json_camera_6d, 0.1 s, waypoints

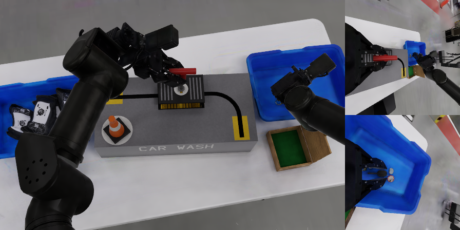R 418 -65 1203, 43 7 90, 53 79 -31, 32. L 25 -103 999, 64 25 72, 2 94 -34, 21. Camera 1118, 0 -36 -93
{"right": {"position": [0.418, -0.065, 1.203], "rotation": [0.734, -0.611, -0.298, 0.530, 0.788, -0.312], "gripper": 0.032}, "left": {"position": [0.025, -0.103, 0.999], "rotation": [0.764, -0.231, -0.602, 0.017, 0.941, -0.339], "gripper": 0.021}}

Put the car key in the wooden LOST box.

{"right": {"position": [0.417, -0.064, 1.207], "rotation": [0.734, -0.611, -0.298, 0.530, 0.789, -0.311], "gripper": 0.000}, "left": {"position": [0.026, -0.103, 1.000], "rotation": [0.765, -0.235, -0.600, 0.023, 0.940, -0.339], "gripper": 0.000}}
